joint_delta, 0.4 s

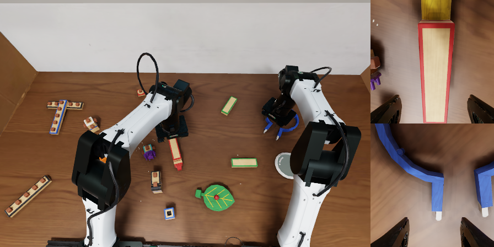R joints -6 135 118 -71 -1 36, 463 -306 57, 3 1 -100, -68 -73 -2, 43. L joints -27 122 102 -72 0 -42, 368 75 86, -2 1 -100, 28 -96 -2, 56. Camera 54 4 754, 49 3 -87, 3 -100 -2

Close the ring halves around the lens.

R499520474528502499497 L500487498501498500501
